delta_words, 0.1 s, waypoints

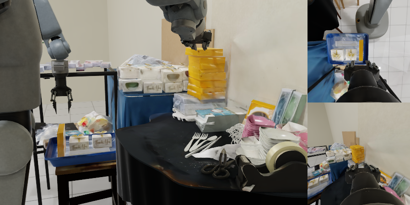R 156 50 958, 28 38 88, 95 -1 -30, 25. L -439 366 1303, -3 100 1, -97 -2 -25, 55. Camera 379, 0 24 97, 100 0 0

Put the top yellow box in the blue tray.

R right 0 tipaway 0 open 1 L left 1 near 4 tipaway 0 open 1
